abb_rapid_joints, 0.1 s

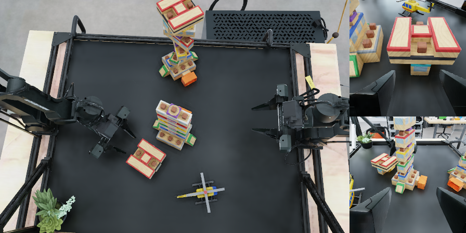R joints 0 14 22 -28 0 0, 3 -235 199, 1 94 -34, 100 -1 -1, 57. L joints 5 86 8 47 28 17, -61 157 46, -42 -78 -46, -88 48 0, 56. Camera -223 -13 959, 28 2 -96, 5 -100 0
T_ROB_R: MoveAbsJ [-0.5,14.4,22.3,-28.0,-0.4,0.2], vmax, fine, tool0;
T_ROB_R: g_MoveTo 57.1;
T_ROB_L: MoveAbsJ [4.6,85.9,7.8,46.5,28.1,16.8], vmax, fine, tool0;
T_ROB_L: g_MoveTo 56.2;

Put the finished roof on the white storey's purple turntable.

T_ROB_R: g_MoveTo 57.5;
T_ROB_L: MoveAbsJ [4.9,91.3,6.8,52.3,30.1,18.2], vmax, fine, tool0;
T_ROB_L: g_MoveTo 57.1;
